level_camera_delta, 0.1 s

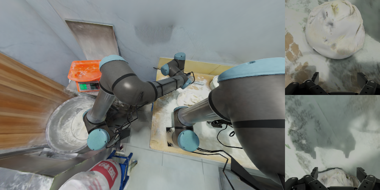R 575 722 86, -24 95 19, -66 -2 -75, 88. L 340 695 376, 25 91 -32, -74 -3 -67, 87. Camera 770, -1 92 39, 100 1 0

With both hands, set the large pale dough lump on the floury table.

R509450489500500500500 L484454522500500499501
